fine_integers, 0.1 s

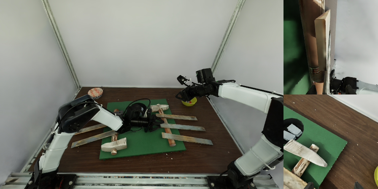R 413 -229 194, 56 49 -67, 66 -75 0, 46. L 275 -108 85, 10 -96 -25, 4 -25 97, 34. Camera -167 7 665, 77 0 -63, 1 -100 1
41318,-22905,19383,-24616,-9330,-11042,4617,27481,-10821,8504,18232,1083,664,3424

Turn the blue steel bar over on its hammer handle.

41311,-22913,19367,-24623,-9327,-11026,4570,27293,-10229,8445,18137,927,703,3632
